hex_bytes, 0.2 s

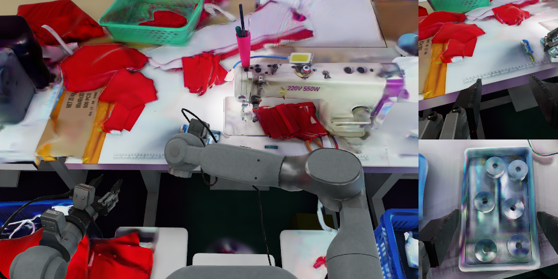R -32 980 632, 16 83 54, 96 0 -28, 81. L -280 849 447, 25 40 88, 96 -3 -27, 48. Camera 990, -2 83 56, 100 2 0

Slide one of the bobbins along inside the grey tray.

81D7FD7D88008008002FA82289E9437F97127FDF57
